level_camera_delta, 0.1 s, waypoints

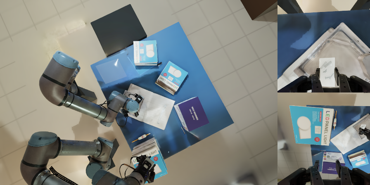R 67 990 -279, 43 88 21, -46 2 89, 44. L -35 1385 17, 0 100 0, -40 0 92, 37. Camera 1420, 0 100 10, 100 0 0

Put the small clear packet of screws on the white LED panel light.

R500500500 L499503500500500500490
